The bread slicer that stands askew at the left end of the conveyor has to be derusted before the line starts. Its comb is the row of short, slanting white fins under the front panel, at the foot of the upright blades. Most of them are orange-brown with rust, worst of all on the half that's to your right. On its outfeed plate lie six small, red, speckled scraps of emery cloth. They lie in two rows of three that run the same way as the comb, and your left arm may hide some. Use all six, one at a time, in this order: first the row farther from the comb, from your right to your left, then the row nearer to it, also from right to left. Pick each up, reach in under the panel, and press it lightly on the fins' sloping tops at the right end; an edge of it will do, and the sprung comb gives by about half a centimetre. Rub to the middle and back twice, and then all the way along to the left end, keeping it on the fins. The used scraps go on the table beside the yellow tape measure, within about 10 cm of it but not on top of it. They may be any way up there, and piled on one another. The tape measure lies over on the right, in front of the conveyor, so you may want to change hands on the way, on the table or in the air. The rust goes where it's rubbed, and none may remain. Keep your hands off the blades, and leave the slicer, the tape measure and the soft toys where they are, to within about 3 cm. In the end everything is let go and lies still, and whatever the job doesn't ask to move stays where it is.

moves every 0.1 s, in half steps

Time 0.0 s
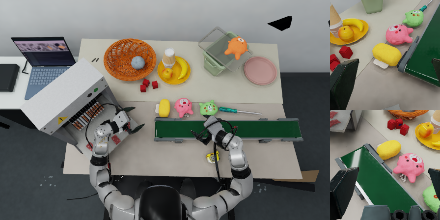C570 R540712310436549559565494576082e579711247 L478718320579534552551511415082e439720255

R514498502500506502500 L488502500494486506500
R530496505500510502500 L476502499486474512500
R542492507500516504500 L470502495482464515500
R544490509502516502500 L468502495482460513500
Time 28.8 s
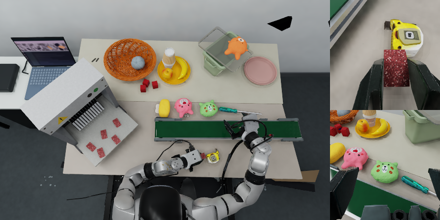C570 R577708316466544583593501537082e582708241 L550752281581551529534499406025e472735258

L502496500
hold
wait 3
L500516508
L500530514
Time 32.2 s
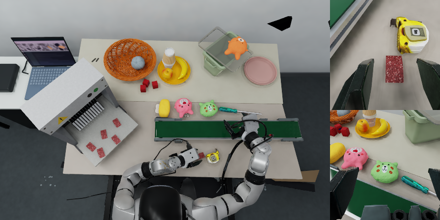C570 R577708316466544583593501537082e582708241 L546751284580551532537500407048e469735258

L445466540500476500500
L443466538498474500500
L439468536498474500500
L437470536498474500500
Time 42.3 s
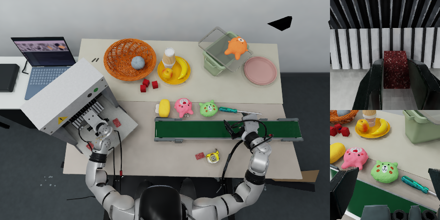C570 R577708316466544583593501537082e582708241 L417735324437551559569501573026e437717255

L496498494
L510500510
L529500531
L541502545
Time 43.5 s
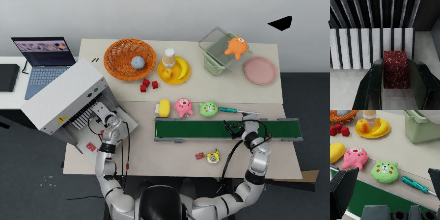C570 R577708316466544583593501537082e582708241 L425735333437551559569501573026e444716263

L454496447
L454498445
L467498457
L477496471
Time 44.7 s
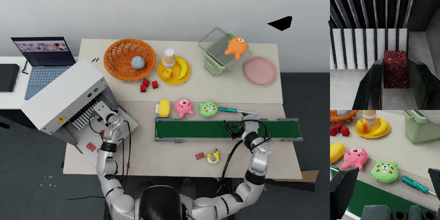C570 R577708316466544583593501537082e582708241 L428735335438552559569500573026e446716265

L500502504
L490500488
L471498467
L458498453
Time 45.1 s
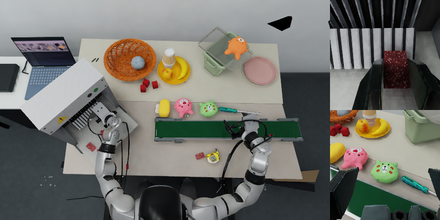C570 R577708316466544583593501537082e582708241 L425735332437551559569501573026e444716262

L452496446
L452498442
L452498442e460512443
L450498442e464508443
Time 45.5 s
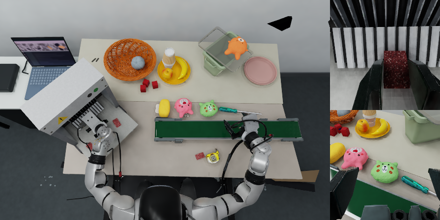C570 R577708316466544583593501537082e582708241 L416736322437551559569501572026e435718252

L450496444
L448494446
L461496457
L469496467
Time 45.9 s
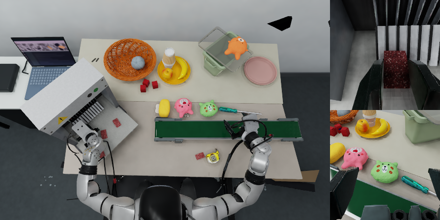C570 R577708316466544583593501537082e582708241 L407736313437551559569502572026e430717243

L487492480
L498486488
L508474490
L510462486
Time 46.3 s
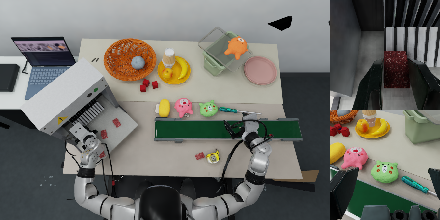C570 R577708316466544583593501537082e582708241 L407733310437551559569501573026e429716241

L517456483
L525454481e502504504
L520470487e504508506
L508482494
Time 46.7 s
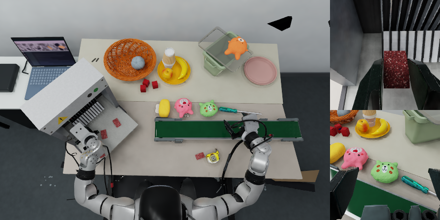C570 R577708316466544583593501537082e582708241 L411727308438551559569501572026e429716241

L498492498
L498496500
hold
hold
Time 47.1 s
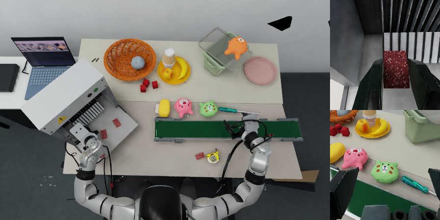C570 R577708316466544583593501537082e582708241 L411726308437551559569501572026e429716241

hold
L526500507500516500490
L552500512500532500490
L573502516500544500490
L579502515500546500490
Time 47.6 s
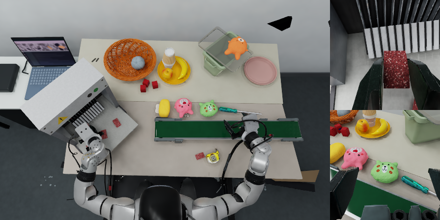C570 R577708316466544583593501537082e582708241 L419726310449551569581501559026e429716240

L581504515500546500490e506514500
L580506513500544500490e508518502
L580508509500544500490
L578504507500544502490
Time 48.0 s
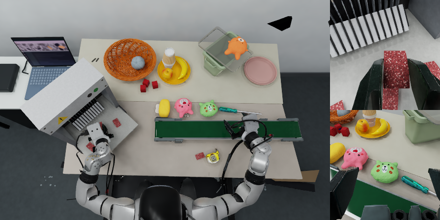C570 R577708316466544583593501537082e582708241 L433727312470551581594500535026e429718240

L582508505500546502490
L584514503498546500490
L584512503500544500490
L584514501498544500490e512516514
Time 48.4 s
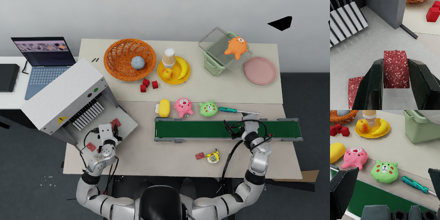C570 R577708316466544583593501537082e582708241 L448728313493551586600500509026e430719241

L584514501498544500490e515518518
L584514499498542502490
L582516497500540502490
L584518495498540502490
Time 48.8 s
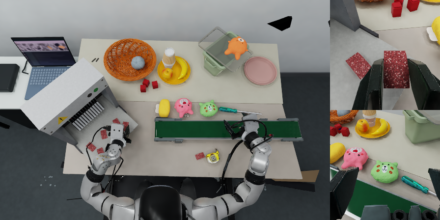C570 R577708316466544583593501537082e582708241 L462729313514551585599500483026e432721244

L584518493498540502490
L584518489498540502490
L583522483498540500490
L583522481498540500490
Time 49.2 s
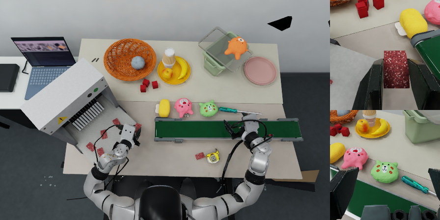C570 R577708316466544583593501537082e582708241 L476732312534551579592500461026e435722247

L581522477500540500490
L581522475500538500490
L579522471500536500490
L581520471500536500490
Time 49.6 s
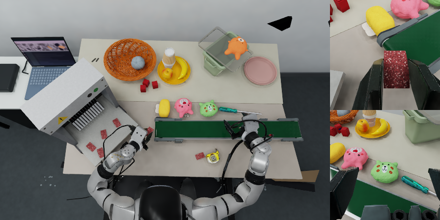C570 R577708316466544583593501537082e582708241 L489735308551551569581500441026e437724250

L579522467500536500490
L579522467500534500490
L577522465500532500490
L579522465500530500490
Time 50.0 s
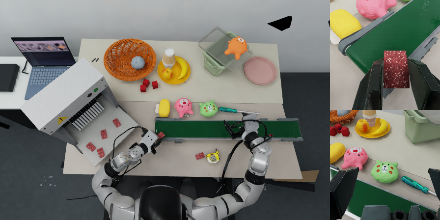C570 R577708316466544583593501537082e582708241 L502739302563551558568500427026e441726253

L577524463500528500490
L577522465500528500490
L575524468500524500490
L577526469500522500490
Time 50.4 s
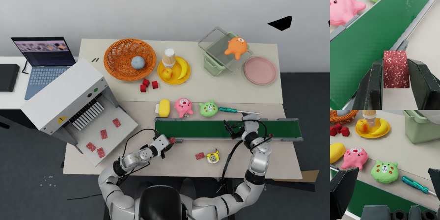C570 R577708316466544583593501537082e582708241 L515742297571551548556500417026e447728256

L577526467500522500490
L575526470500520500490
L575526468500518500490
L575526468500518500490
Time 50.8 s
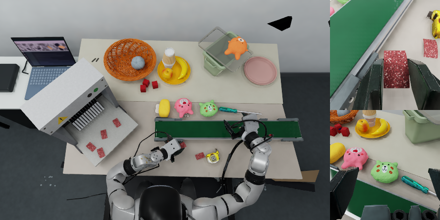C570 R577708316466544583593501537082e582708241 L528746292576551540547500412026e455731258

L577524467500518500490
L575526468500516500490
L575526466500516500490
L573526466502514500490
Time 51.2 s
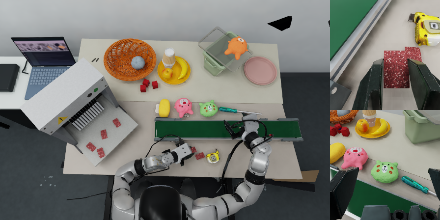C570 R577708316466544583593501537082e582708241 L540751288579552534539499408026e464732260

L575526466502512500490
L575526464502512500490
L549530474502508500490
L524534485
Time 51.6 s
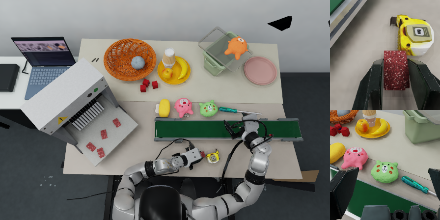C570 R577708316466544583593501537082e582708241 L550756284580552530536500407026e472734259

L512530490
L512524488
L512512488500504498523
L512502486500506496523
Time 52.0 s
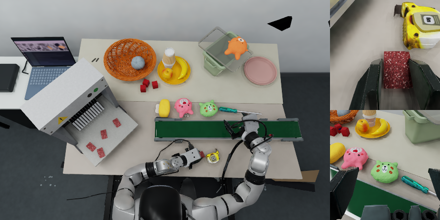C570 R577708316466544583593501537082e582708241 L550760285579552531536501407037e471734258

L511496484500506496519
L511496484
L512496486
L512496486
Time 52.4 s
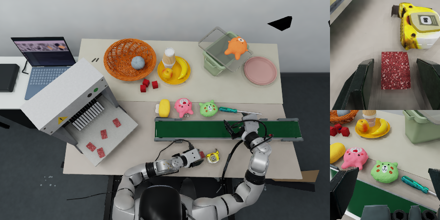C570 R577708316466544583593501537082e582708241 L550760284580552530535500406048e471734258

L510496488
L506486492
L504474494
L494454492
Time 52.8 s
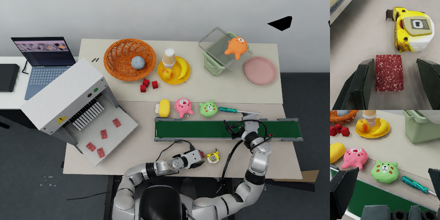C570 R577708316466544583593501537082e582708241 L551758282581551529534500406048e472734258

L484440495
L486456494e496500500
L494478496e502504496
L498494502
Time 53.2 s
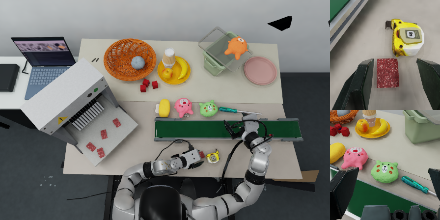C570 R577708316466544583593501537082e582708241 L549752282581551529534500406048e471734258

L500496502
hold
hold
hold
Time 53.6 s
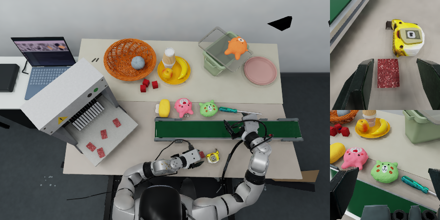C570 R577708316466544583593501537082e582708241 L549752282581551529534500406048e471734258

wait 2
L479488517500490500500
L457478533500482500500
L443470540498476500500
L441468540498476500500
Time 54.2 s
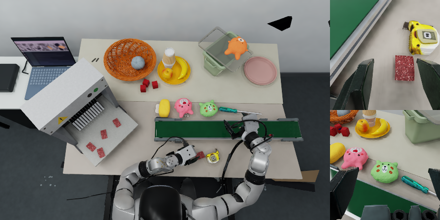C570 R577708316466544583593501537082e582708241 L542748287577551538544501410048e468734258

L439468538498474500500
L435470538498474500500
L433470534498474500500
L433472534498474500500
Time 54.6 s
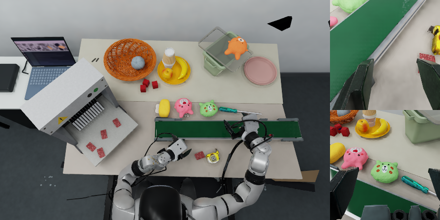C570 R577708316466544583593501537082e582708241 L531741294570550550558501418048e465734258

L431472530498472500500
L429474530498472502500
L427478526498472502500
L427480522498472500500
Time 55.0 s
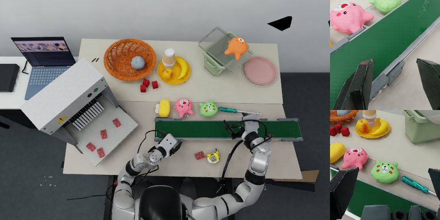C570 R577708316466544583593501537082e582708241 L518736300560550562572501430048e463735257

L424482516498470500500e468496497
L424484514498470500500e456490499
L426488506496472500500
L430488504498470496500
